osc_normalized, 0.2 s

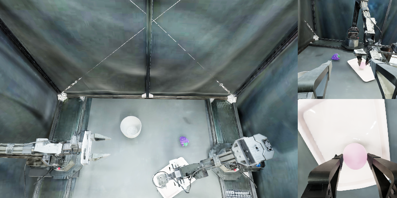R -83 -157 38, -1 7 -100, 96 27 1, 41. L 22 181 284, 7 -100 2, -99 -7 13, 67. Camera -163 13 1135, 46 -2 -89, 1 -100 2

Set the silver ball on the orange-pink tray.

[-0.009, 0.001, -0.035, 0.000, 0.000, 0.000, 1.00, 0.000, 0.000, 0.000, 0.000, 0.000, 0.000, -1.00]
